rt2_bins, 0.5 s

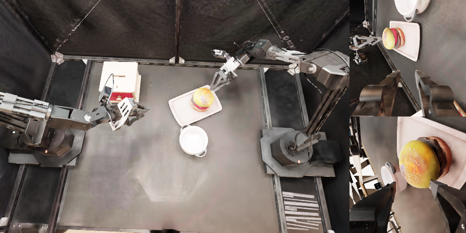R 245 -166 98, -52 64 -57, 37 -43 -82, 50. L 96 110 157, 47 -64 -61, -29 54 -79, 25. Camera -199 -5 871, 37 0 -93, 4 -100 2

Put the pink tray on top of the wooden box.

0 135 120 129 128 128 128 40 128 128 128 128 128 128 150
